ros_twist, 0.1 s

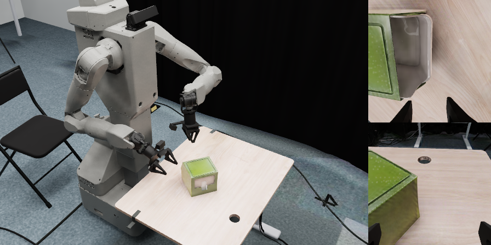R 450 -244 154, 94 1 -34, 1 -100 1, 89. L 450 -55 201, 19 -14 -97, -78 58 -24, 31. Camera 1220 -1289 1300, -45 69 -56, 83 55 0

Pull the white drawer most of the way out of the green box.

right_twist: {linear: {x: 0.000, y: 0.000, z: 0.000}, angular: {x: 0.00, y: 0.00, z: 0.00}}
right_gripper: {position: 0.089}
left_twist: {linear: {x: -0.003, y: -0.009, z: -0.021}, angular: {x: 0.00, y: 0.00, z: 0.00}}
left_gripper: {position: 0.032}
